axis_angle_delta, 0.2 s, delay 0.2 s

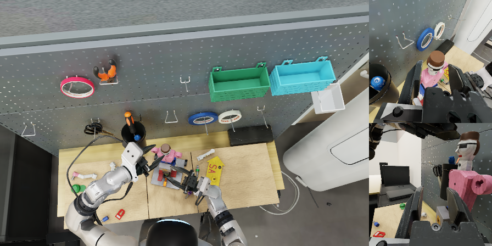R 262 46 283, 30 89 34, 95 -31 -1, 34. L 306 88 379, 67 -64 -37, -70 -72 -4, 40. Camera 75 -10 1257, 36 2 -93, 8 -100 1

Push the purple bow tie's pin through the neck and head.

right position: 0.0 0.0 0.0; rotation: -0.80 -0.56 0.19 0.1; gripper: 3.4
left position: -0.3 0.2 0.1; rotation: -0.22 0.75 -0.63 0.9; gripper: 4.1
